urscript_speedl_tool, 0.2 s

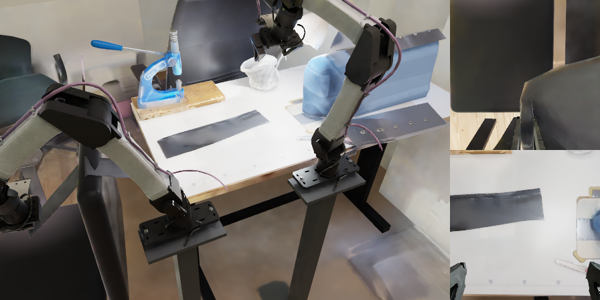R 138 506 1038, -18 90 39, 91 1 40, 90. L -496 757 601, -9 94 34, 96 -1 28, 9. Camera 802, 0 65 76, 100 0 0

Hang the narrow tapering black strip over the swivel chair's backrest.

speedl(in_tool([0.000, 0.000, 0.000, 0.00, 0.00, 0.00]), a=5) # right
rq_move(0) # right
speedl(in_tool([0.000, -0.005, -0.001, 0.00, 0.00, 0.00]), a=5) # left
rq_move(255) # left
